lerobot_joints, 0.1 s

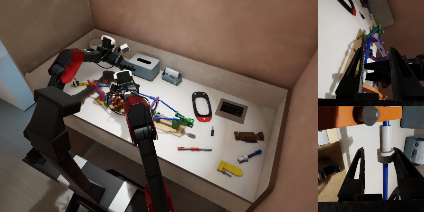R joints 49 138 -115 24 -13 -57, 406 82 89, 64 35 -69, 72 4 69, 34. L joints -7 140 -105 -1 -82 -33, 488 139 165, 9 -99 -12, -45 -15 88, 30. Camera -192 -428 854, 57 35 -74, 52 -85 0
{"right_j1.pos": 49.0, "right_j2.pos": 137.5, "right_j3.pos": -114.9, "right_j4.pos": 24.1, "right_j5.pos": -13.3, "right_j6.pos": -56.7, "right_grip.pos": 34, "left_j1.pos": -6.9, "left_j2.pos": 140.1, "left_j3.pos": -104.6, "left_j4.pos": -1.3, "left_j5.pos": -81.6, "left_j6.pos": -33.1, "left_grip.pos": 29}

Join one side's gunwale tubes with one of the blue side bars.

{"right_j1.pos": 48.4, "right_j2.pos": 137.7, "right_j3.pos": -115.9, "right_j4.pos": 23.6, "right_j5.pos": -13.9, "right_j6.pos": -57.7, "right_grip.pos": 37, "left_j1.pos": -6.9, "left_j2.pos": 140.1, "left_j3.pos": -104.6, "left_j4.pos": -1.3, "left_j5.pos": -81.6, "left_j6.pos": -33.1, "left_grip.pos": 29}
